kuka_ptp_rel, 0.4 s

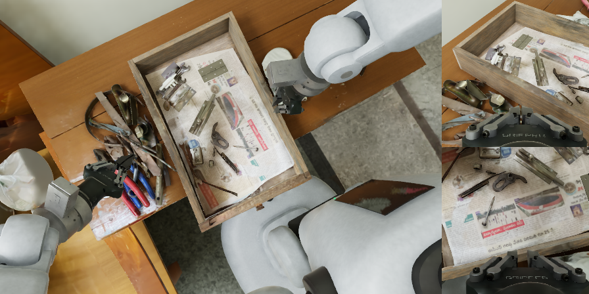R joints 55 70 -104 122 117 -39 11, 322 -26 121, 6 17 -98, 95 -31 0, 14. L joints 74 28 9 -110 -72 -14 34, 369 325 146, 36 -61 -71, -86 -51 0, 4. Camera 179 198 906, 15 -8 -99, -47 -88 0

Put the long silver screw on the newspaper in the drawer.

R: PTP_REL {A1 -1.96, A2 11.80, A3 1.06, A4 -1.18, A5 18.73, A6 10.14, A7 12.39}
R: GRIP(13.8)
L: GRIP(4.0)
